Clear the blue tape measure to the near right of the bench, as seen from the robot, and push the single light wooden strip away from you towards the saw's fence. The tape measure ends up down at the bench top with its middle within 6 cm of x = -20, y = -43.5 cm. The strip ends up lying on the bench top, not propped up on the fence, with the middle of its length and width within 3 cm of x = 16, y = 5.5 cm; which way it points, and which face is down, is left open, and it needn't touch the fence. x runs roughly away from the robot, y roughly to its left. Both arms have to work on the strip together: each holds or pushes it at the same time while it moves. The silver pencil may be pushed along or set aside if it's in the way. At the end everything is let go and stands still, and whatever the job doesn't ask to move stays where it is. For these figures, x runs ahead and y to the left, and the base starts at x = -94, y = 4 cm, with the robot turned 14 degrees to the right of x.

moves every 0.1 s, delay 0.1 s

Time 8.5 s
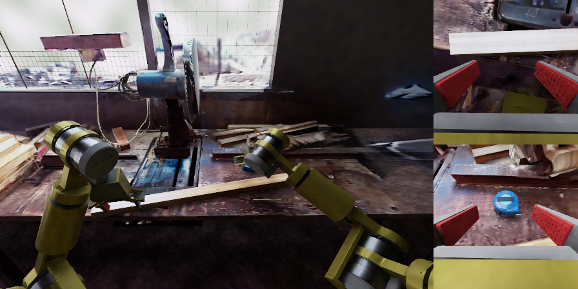C532 R536630424497573568600500504084e585598313 L428629364493593537598500518084e416614304 E500532

R502514518501497499500
R500514515
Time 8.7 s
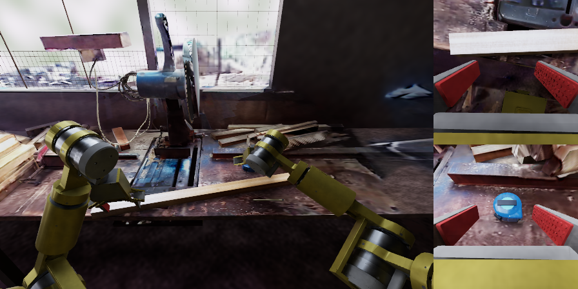C532 R535633428495573569600500507084e587596315 L428629364493593537598500518084e416614304 E500532

R500514512
R500512510e507490505
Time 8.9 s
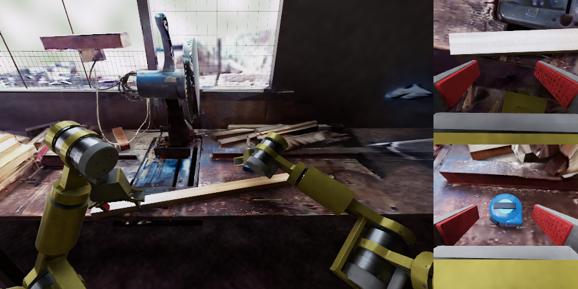C532 R536636431495572569600500507084e587595315 L428629364493593537598500518084e416614304 E500532

R499509508e508489506
R503506508
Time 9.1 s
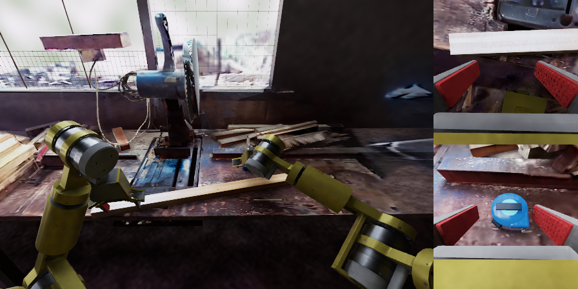C532 R535639433494572569600501508084e588593316 L428629364493593537598500518084e416614304 E500532

R501503504501499500494
R500501501500499500494
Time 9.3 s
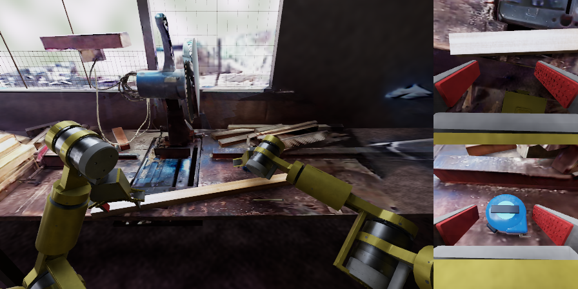C532 R536639434495572569600500508084e588592317 L428629364493593537598500518084e416614304 E500532

R500501500500500500494
R500500500500500500488
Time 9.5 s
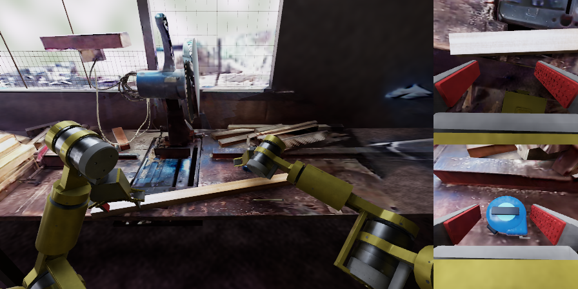C532 R536639434494572569600500508078e589592317 L428629364493593537598500518084e416614304 E500532

R500500500500500500488
R500500500500500500488
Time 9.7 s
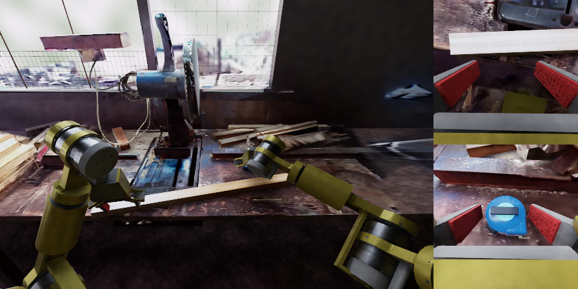C532 R536639434494572569600500508071e589592317 L428629364493593537598500518084e416614304 E500532

R500501500500500500488
R500500500500500500488
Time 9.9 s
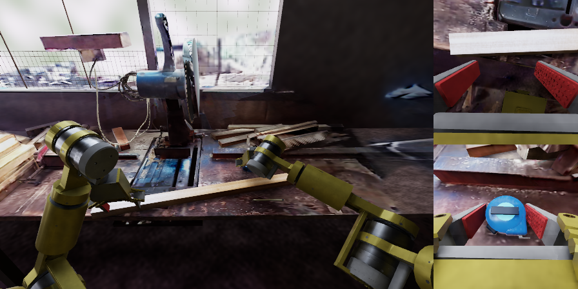C532 R536639434494572569600500508062e589592317 L428629364493593537598500518084e416614304 E500532

R500500500500500500488
R500500500500500500488
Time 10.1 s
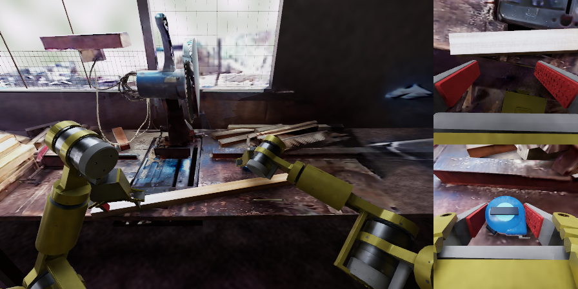C532 R536639434494572569600500508058e589592317 L428629364493593537598500518084e416614304 E500532

R500501500500500500494
R500500500500500500494
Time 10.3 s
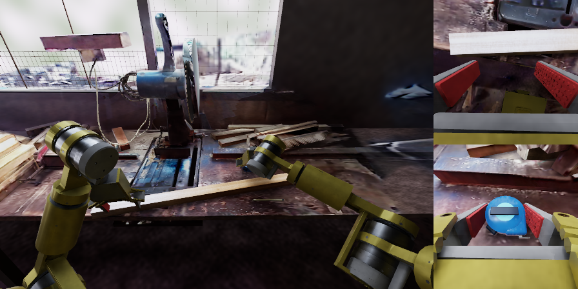C532 R536639434494572569600500508058e589592317 L428629364493593537598500518084e416614304 E500532

R500489500500500500494
R500479500500500500504
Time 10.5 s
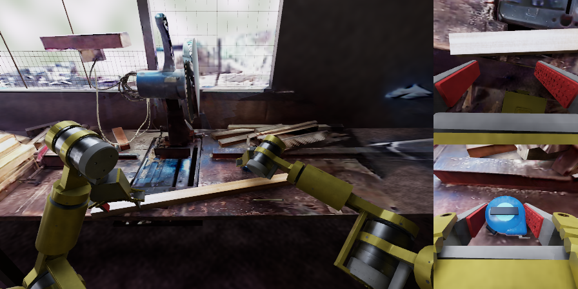C532 R536639434494572569600500508058e589591317 L428629364493593537598500518084e416614304 E500532

R499472493
R499468485
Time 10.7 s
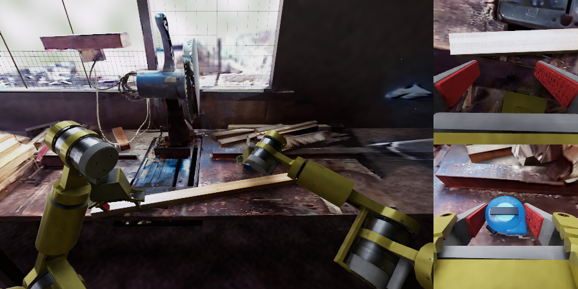C532 R536634433495572569600500508058e589590317 L428629364493593537598500518084e416614304 E500532

R498480490e509494503
R500495498e506495503
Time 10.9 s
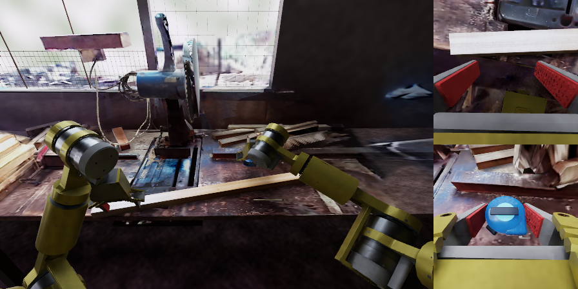C532 R535628430494572569600500508058e590589318 L428629364493593537598500518084e416614304 E500532

R502500500
hold
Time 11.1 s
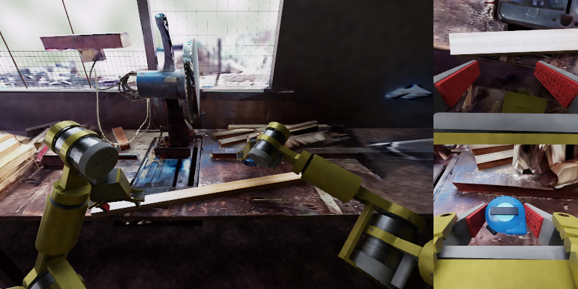C532 R535628430494572569600500508058e591588318 L428629364493593537598500518084e416614304 E500532

hold
hold
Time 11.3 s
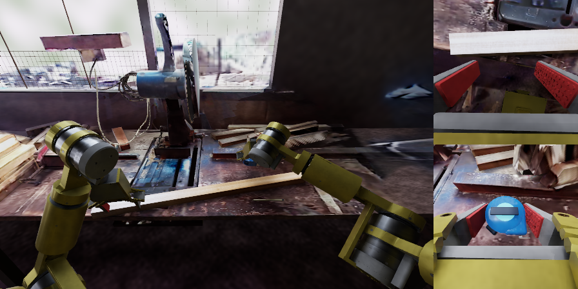C532 R535628430494572569600500508058e591588318 L428629364493593537598500518084e416614304 E500532

hold
R511500489500505500500
R521500478500510500500
R530500468500511500500
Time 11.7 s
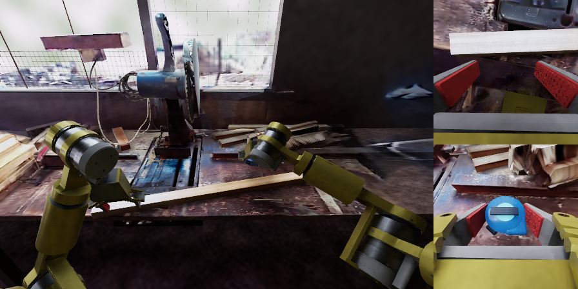C532 R538627427498572569600500503058e593590318 L428629364493593537598500518084e416614304 E500532

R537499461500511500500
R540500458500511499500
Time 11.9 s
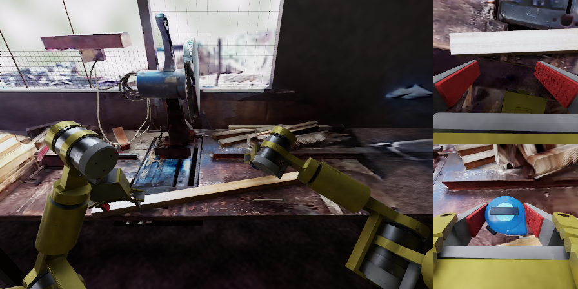C532 R546626420504572569600500494058e596595317 L428629364493593537598500518084e416614304 E500532

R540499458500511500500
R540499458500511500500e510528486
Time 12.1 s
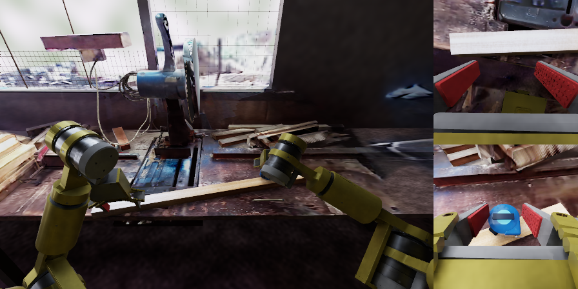C532 R554626411510572569599500485053e600600314 L428629364493593537598500518084e416614304 E500532

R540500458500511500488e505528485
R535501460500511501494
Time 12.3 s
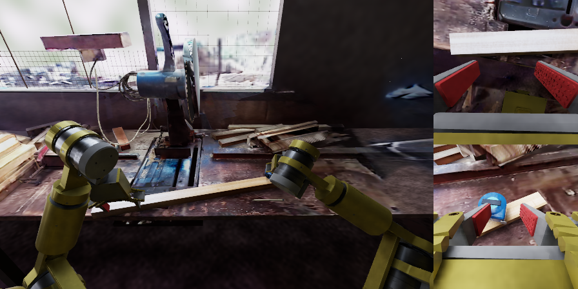C532 R563625402517572568597499477049e602605312 L428629364493593537598500518084e416614304 E500532

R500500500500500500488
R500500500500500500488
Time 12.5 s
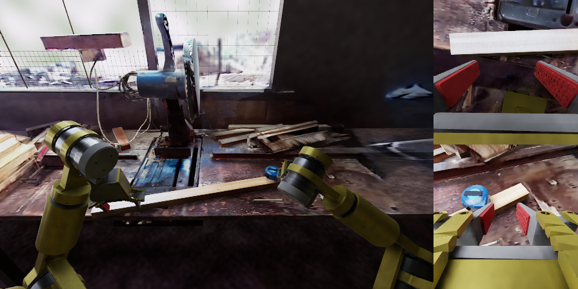C532 R568626396520572566596500472039e603608310 L428629364493593537598500518084e416614304 E500532

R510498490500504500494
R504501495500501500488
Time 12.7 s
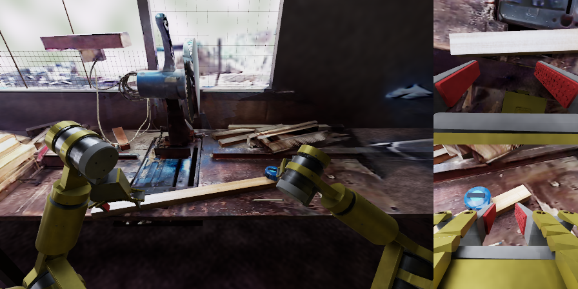C532 R569625396520572566596500471030e603608310 L428629364493593537598500518084e416614304 E500532

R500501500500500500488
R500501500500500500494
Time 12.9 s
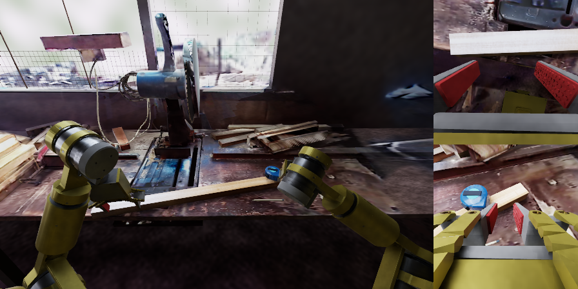C532 R569625395521572566595500470023e603608310 L428629364493593537598500518084e416614304 E500532

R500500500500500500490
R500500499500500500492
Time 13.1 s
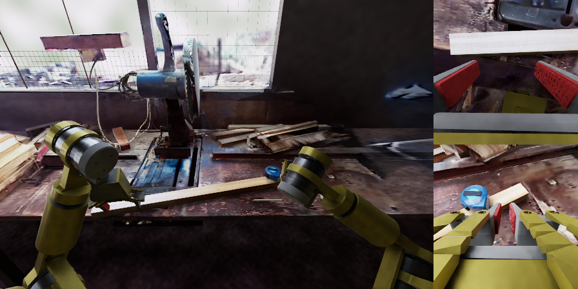C532 R569625395521572566595500470015e603608310 L428629364493593537598500518084e416614304 E500532

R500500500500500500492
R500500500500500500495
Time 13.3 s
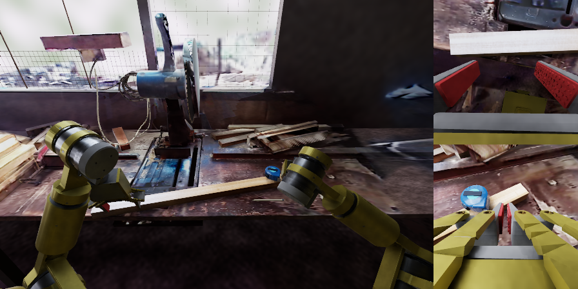C532 R569625395521572566596500470004e603608310 L428629364493593537598500518084e416614304 E500532

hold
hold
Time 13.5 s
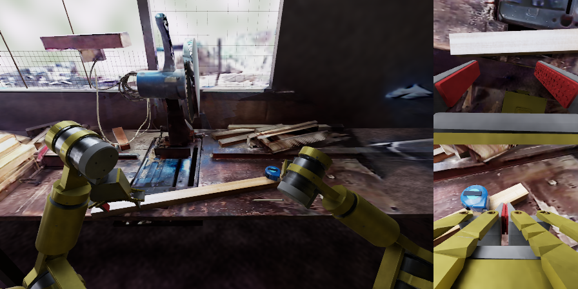C532 R569625395521572566596500470000e603609310 L428629364493593537598500518084e416614304 E500532

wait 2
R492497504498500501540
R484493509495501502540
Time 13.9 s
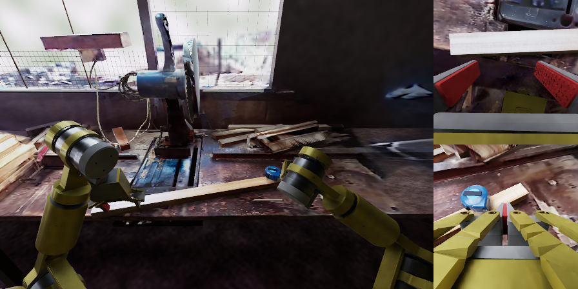C532 R569626395521573566595499470003e602608310 L428629364493593537598500518084e416614304 E500532

R474488514495501502540
R468485517495501502540
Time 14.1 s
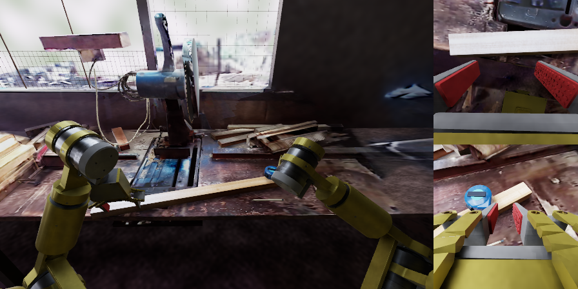C532 R565624397521575562595499469032e598604312 L428629364493593537598500518084e416614304 E500532

R472487514495500502540
R477489511495500502533
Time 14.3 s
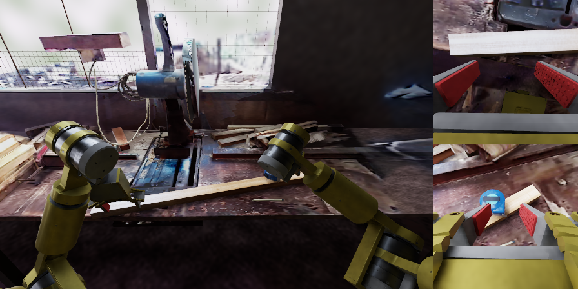C532 R559622401520578559595500469057e592597315 L428629364493593537598500518084e416614304 E500532

R488495506497501501517e493478507
R496497501499500500506e502489505
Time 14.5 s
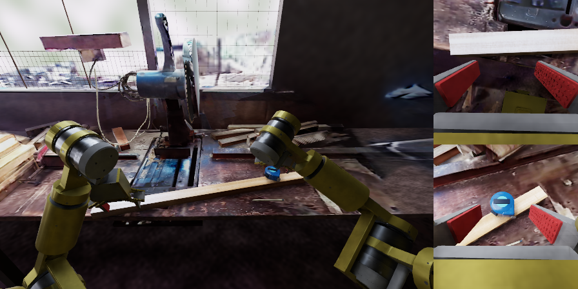C532 R554620403519580557595500469079e588592316 L428629364493593537598500518084e416614304 E500532

hold
hold
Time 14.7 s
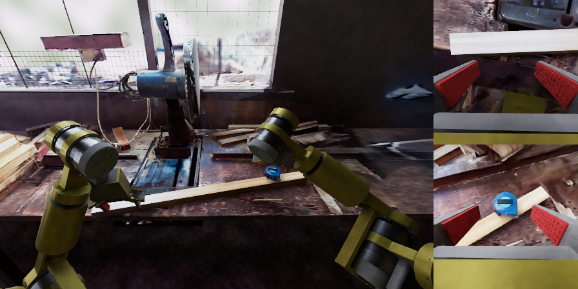C532 R554619403519580556595500469081e588590317 L428629364493593537598500518084e416614304 E500532

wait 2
R502509507
R504517514
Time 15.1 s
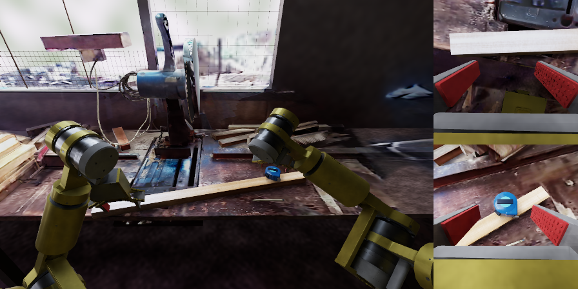C532 R554620404519580557595500469081e589590317 L428629364493593537598500518084e416614304 E500532

R506520515
R506521515
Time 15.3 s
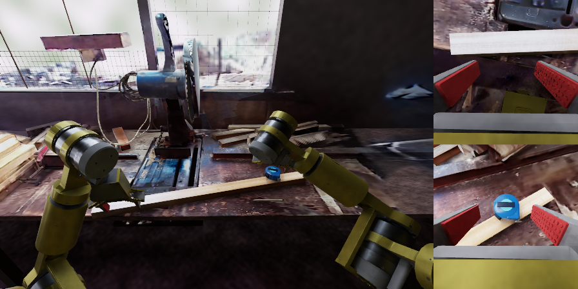C532 R555623407518580557595500469081e589591317 L428629364493593537598500518084e416614304 E500532

R505518514e510498502
R505516512e510497503
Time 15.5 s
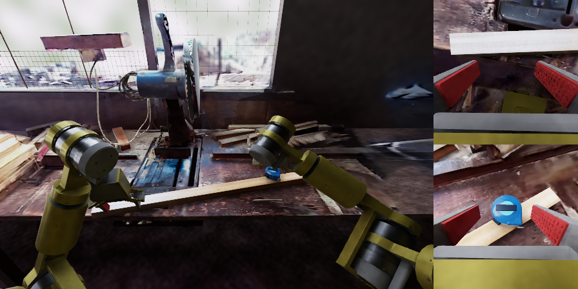C532 R555628410518581556595500469081e590591317 L428629364493593537598500518084e416614304 E500532

R505511510
R503510507
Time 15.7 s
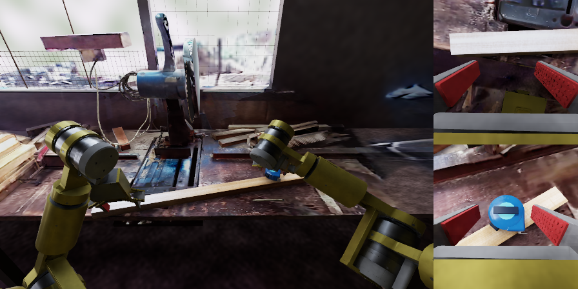C532 R557631412519580556595500469081e592591318 L428629364493593537598500518084e416614304 E500532

R502506504501500500492
R501502501501500500492
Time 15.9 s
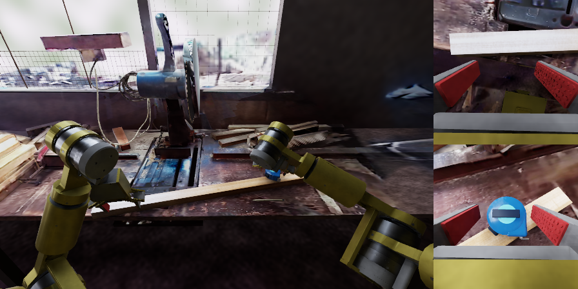C532 R557632414519580557595500469081e592591318 L428629364493593537598500518084e416614304 E500532

R500500500500500500485
R500500500500500500485
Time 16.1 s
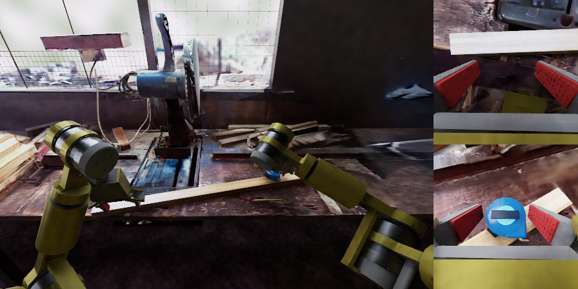C532 R557632414519580557595500469072e593591317 L428629364493593537598500518084e416614304 E500532

R500500500500500500485
R500500500500500500485
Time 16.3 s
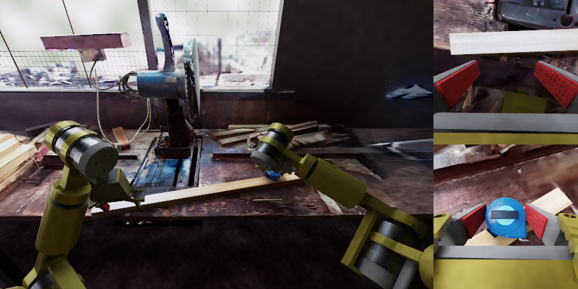C532 R557632414519580557595500469060e593591317 L428629364493593537598500518084e416614304 E500532

R500500500500500500485
R500500500500500500492
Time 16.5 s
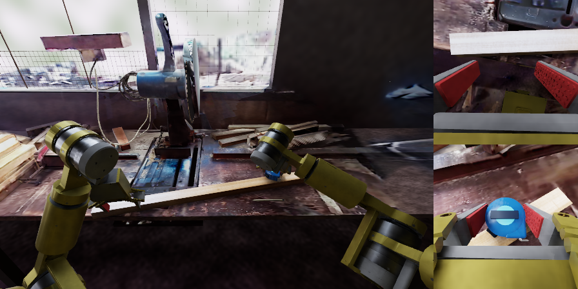C532 R557632414519580557595500469057e593591317 L428629364493593537598500518084e416614304 E500532

R500500500500500500492
R500494500500500500492
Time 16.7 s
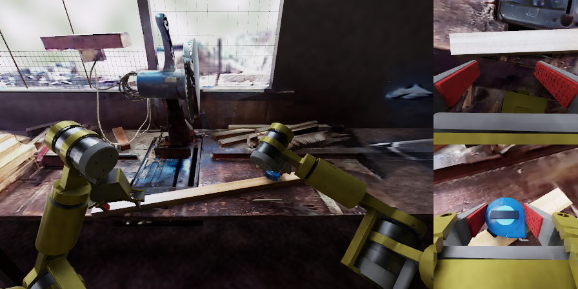C532 R557632414519580557595500469057e593591317 L428629364493593537598500518084e416614304 E500532

R500488499
R500484496
